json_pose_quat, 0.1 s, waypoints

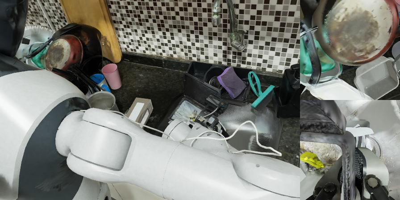R 355 -334 28, 75 -7 -65, -28 -93 -22, 8. L 354 440 341, 73 -30 -61, -41 -91 -4, 121. Camera -171 -520 731, 57 46 -68, 45 -87 -21
{"right": {"position": [0.355, -0.334, 0.028], "rotation": [0.042, -0.891, 0.179, -0.415], "gripper": 0.008}, "left": {"position": [0.354, 0.440, 0.341], "rotation": [0.076, 0.875, -0.194, 0.436], "gripper": 0.121}}

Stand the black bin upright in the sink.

{"right": {"position": [0.355, -0.334, 0.030], "rotation": [0.047, -0.899, 0.179, -0.397], "gripper": 0.000}}
